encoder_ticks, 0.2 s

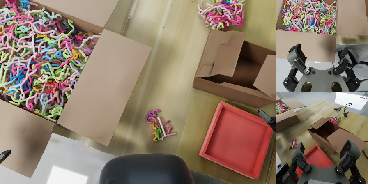R joints -95 -69 148 -117 -15 -46 74, 357 -450 303, 88 36 -31, 37 -93 -3, 121. L joints 122 -65 -164 -129 -3 -40 -82, 247 455 331, 75 -29 -60, -35 -94 2, 121. Camera 186 4 1259, 22 -1 -98, -2 -100 0
962,1259,3727,711,1877,1522,2884,121,3433,1309,178,585,2015,1598,1118,121

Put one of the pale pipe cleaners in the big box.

991,1272,3664,710,1868,1560,2890,121,3433,1309,178,585,2015,1598,1118,121
